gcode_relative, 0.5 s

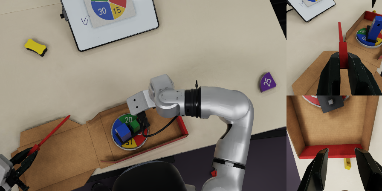R 276 -102 102, 0 -1 -100, 100 5 0, 38. L 231 255 166, 56 -76 -34, -80 -60 1, 10. Camera 63 10 929, 29 -8 -95, -27 -96 0

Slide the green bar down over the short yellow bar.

T1 G91 G1 X-21.8 Y71.6 Z6.9 A0.2 B0.3 C14.7 S40.5
T2 G91 G1 X0.0 Y0.0 Z0.0 A0.0 B0.0 C0.0 S0.0
